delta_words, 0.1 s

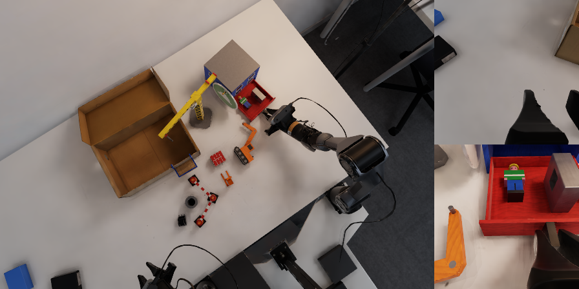R 196 1061 298, -57 58 58, 72 0 70, 15. L -211 880 -240, -67 62 42, 54 2 84, 35. Camera 1088, 0 99 16, 100 0 0

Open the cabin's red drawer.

R up 1 tipaway 0 open 21 L right 0 open 1
